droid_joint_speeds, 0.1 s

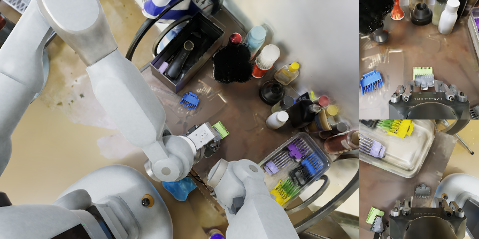R joints -124 -77 67 106 -121 26 36, 398 -80 59, 0 0 -100, -91 -41 0, 51. L joints 151 63 -88 -114 -147 -14 -64, 465 43 36, 50 0 -86, 1 -100 0, 43. Camera 306 -6 962, 11 15 -98, 82 -57 0

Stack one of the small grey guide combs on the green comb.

[0.00, 0.00, 0.00, 0.00, 0.00, 0.00, 0.00, 0.52, 0.04, 0.01, 0.02, 0.15, 0.02, 0.09, 0.08, 0.70]
